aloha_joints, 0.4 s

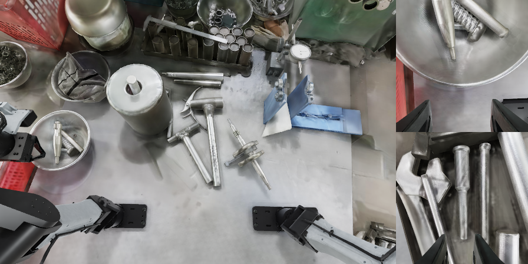R joints -136 107 71 -65 -27 -112, -153 -518 57, 44 -20 -88, -44 -90 -2, 23. L joints 50 86 76 -81 0 51, 163 456 162, -1 -1 -100, -2 -100 1, 50. Camera 53 -2 730, 30 2 -95, 2 -100 -1
[0.867, 1.507, 1.334, -1.413, -0.003, 0.889, 0.51, -2.372, 1.874, 1.231, -1.129, -0.465, -1.955, 0.23]

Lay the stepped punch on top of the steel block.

[0.867, 1.507, 1.334, -1.413, -0.003, 0.889, 0.51, -2.344, 1.892, 1.185, -1.061, -0.495, -1.931, 0.22]
